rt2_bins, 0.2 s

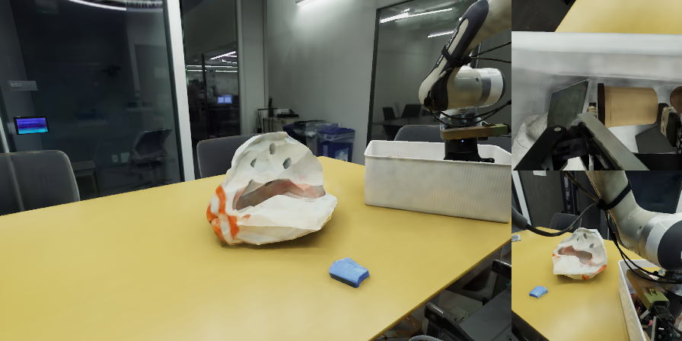R 410 -305 58, -27 11 -96, 74 66 -13, 57. Camera 2 537 343, 86 -43 -26, -45 -89 -3

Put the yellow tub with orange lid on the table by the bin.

0 134 126 164 128 128 128 206
